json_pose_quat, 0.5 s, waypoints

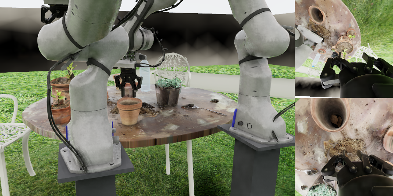R 412 83 87, 0 1 -100, 62 78 1, 56. L 343 365 383, 44 -1 -90, -2 100 -2, 88. Camera -778 366 358, 93 -30 -23, -30 -95 0
{"right": {"position": [0.412, 0.083, 0.087], "rotation": [0.001, 0.331, 0.944, 0.004], "gripper": 0.056}, "left": {"position": [0.343, 0.365, 0.383], "rotation": [0.225, -0.015, 0.974, -0.009], "gripper": 0.088}}

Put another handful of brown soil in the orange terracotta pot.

{"right": {"position": [0.415, 0.082, 0.044], "rotation": [-0.001, 0.355, 0.935, -0.003]}}
